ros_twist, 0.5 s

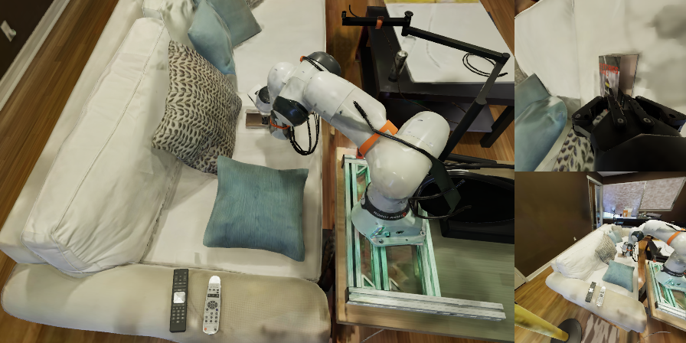R 394 -597 244, 7 -53 -85, -4 85 -53, 12. Camera 303 558 1486, 6 -56 -83, -99 -11 0

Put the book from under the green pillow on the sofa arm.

twist: {linear: {x: 0.019, y: 0.106, z: 0.230}, angular: {x: 0.06, y: 0.00, z: 0.04}}
gripper: {position: 0.000}
